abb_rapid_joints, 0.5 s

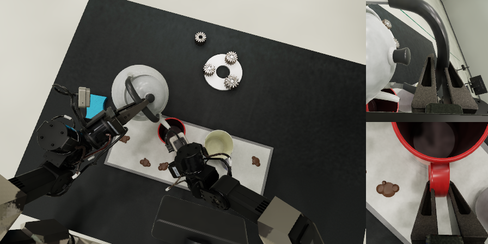R joints 58 112 -89 11 -29 -8, 337 57 74, 39 41 -82, 71 -70 0, 16. L joints -17 71 -35 -61 -19 -50, 406 182 271, 83 -55 -5, -27 -48 83, 11. Camera 285 39 810, 19 6 -98, 29 -96 0
T_ROB_R: MoveAbsJ [58.4,112.3,-88.9,10.7,-29.0,-7.7], vmax, fine, tool0;
T_ROB_R: g_MoveTo 16.1;
T_ROB_L: MoveAbsJ [-16.7,71.5,-34.7,-60.8,-18.9,-50.5], vmax, fine, tool0;
T_ROB_L: g_MoveTo 10.9;

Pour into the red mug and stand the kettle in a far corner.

T_ROB_R: g_MoveTo 0.0;
T_ROB_L: MoveAbsJ [-17.1,70.9,-34.9,-61.4,-19.1,-49.3], vmax, fine, tool0;
T_ROB_L: g_MoveTo 0.0;
